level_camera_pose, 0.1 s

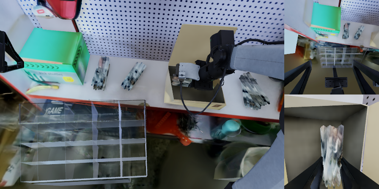R 203 514 373, -23 91 35, 8 -34 94, 39. L -287 239 210, -2 89 45, 100 -1 6, 98. Camera 550, 1 86 52, 100 -2 0
R551629343477591535508466594039 L428560303498589545600499506098

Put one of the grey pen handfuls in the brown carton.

R551630342477591534508467594054
